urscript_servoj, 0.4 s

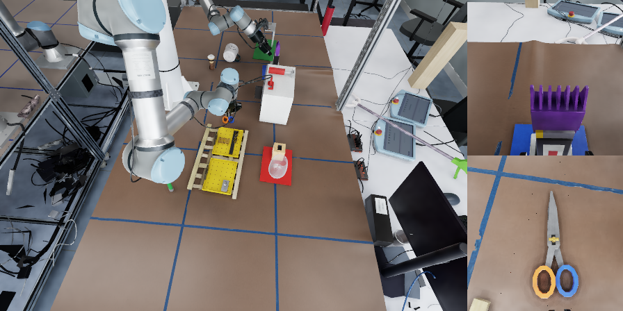R joints 30 -78 112 -69 118 -26, 339 -214 91, -4 25 -97, 99 16 0, 12. L joints -32 -104 -108 -117 -69 -68, 557 287 157, 71 0 -70, 1 -100 2, 59. Camera 422 -1125 1014, -3 57 -82, 100 8 1
servoj([0.5302, -1.3631, 1.9490, -1.2019, 2.0552, -0.4571]) # right
rq_move(220) # right
servoj([-0.5641, -1.8216, -1.8823, -2.0388, -1.2117, -1.1844]) # left
rq_move(83) # left

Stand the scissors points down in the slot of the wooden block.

rq_move(99) # right
rq_move(84) # left
